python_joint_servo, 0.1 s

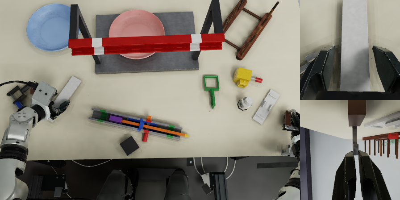R joints -29 -67 36 64 -99 3 -37, 324 -457 59, 86 -12 -49, 14 99 0, 6. L joints -48 68 -51 34 -59 17 -32, 372 272 21, 62 -35 -70, -48 -88 1, 48. Camera 136 -21 830, 28 1 -96, 2 -100 0
right.servo_j([-0.499, -1.176, 0.630, 1.114, -1.723, 0.059, -0.643])
right.gripper.move(0.006)
left.servo_j([-0.837, 1.180, -0.887, 0.598, -1.032, 0.298, -0.566])
left.gripper.move(0.048)

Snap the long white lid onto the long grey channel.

right.servo_j([-0.501, -1.176, 0.631, 1.117, -1.723, 0.059, -0.645])
right.gripper.move(0.000)
left.servo_j([-0.843, 1.177, -0.894, 0.589, -1.023, 0.297, -0.560])
